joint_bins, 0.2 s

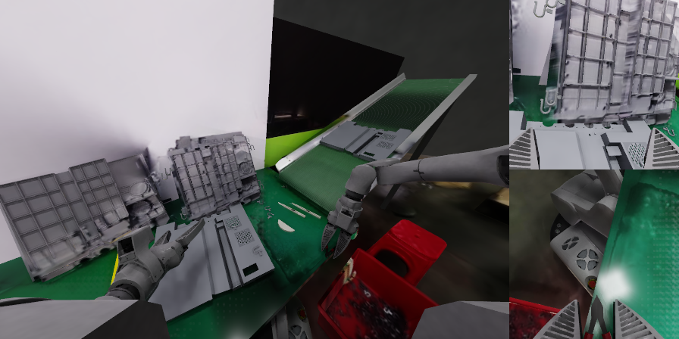R joints 34 -64 -136 -89 12 37 64, 219 -290 28, -29 24 -93, 64 77 0, 35. L joints 141 -18 -10 -166 -18 32 -10, 212 260 169, 92 0 -39, 14 -94 32, 119. Base. Camera -119 24 603, 87 -1 -50, 0 -100 2

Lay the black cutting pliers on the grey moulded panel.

134 132 119 126 128 127 122 74 128 128 128 128 128 128 128 253 128 128 128
